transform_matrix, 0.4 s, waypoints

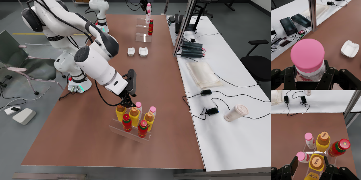R 515 -911 377, 52 1 -85, 1 -100 -1, 62. L 640 359 340, 48 -53 -70, -75 -66 -2, 56. Camera 534 -1246 930, -2 59 -80, 100 4 0
right matrix: 0.853 0.011 0.521 0.515 0.004 -1.000 0.015 -0.911 0.521 -0.011 -0.853 0.377; gripper: 0.062
left matrix: 0.454 -0.752 0.478 0.640 -0.538 -0.659 -0.526 0.359 0.711 -0.018 -0.703 0.340; gripper: 0.056

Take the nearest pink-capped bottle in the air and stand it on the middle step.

right matrix: 0.842 -0.139 0.522 0.448 -0.121 -0.990 -0.069 -0.981 0.526 -0.005 -0.850 0.367
left matrix: 0.451 -0.758 0.471 0.640 -0.533 -0.652 -0.539 0.357 0.716 -0.008 -0.698 0.341; gripper: 0.040
